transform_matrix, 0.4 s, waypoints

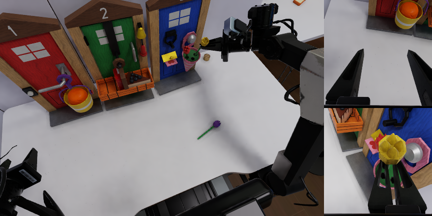R 474 -226 243, 53 79 -31, 84 -44 31, 5. L 268 340 266, 86 3 -51, 9 -99 11, 58. Camera 66 70 677, 46 -16 -88, -34 -94 0
right matrix: -0.107 0.844 0.526 0.474 0.426 -0.439 0.791 -0.226 0.899 0.309 -0.312 0.243; gripper: 0.005
left matrix: 0.498 0.094 0.862 0.268 0.140 -0.990 0.026 0.340 0.856 0.108 -0.506 0.266; gripper: 0.058

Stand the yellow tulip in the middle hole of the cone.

right matrix: -0.099 0.847 0.522 0.475 0.426 -0.438 0.791 -0.224 0.899 0.301 -0.317 0.241; gripper: 0.000
left matrix: 0.498 0.094 0.862 0.268 0.140 -0.990 0.027 0.340 0.856 0.107 -0.506 0.266; gripper: 0.059
